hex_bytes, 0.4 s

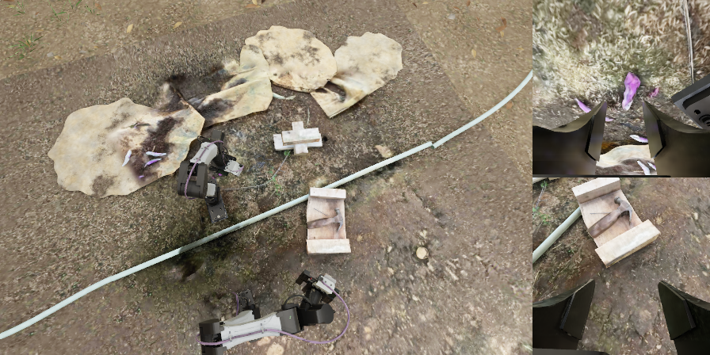R 200 1137 2, 45 43 78, 86 1 -51, 86. L -226 1320 519, 21 98 -8, -44 2 -90, 49. Camera 1512, 0 94 33, 100 0 0

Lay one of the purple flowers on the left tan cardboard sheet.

8008008008008008000048028007FF7F87F37F16CA
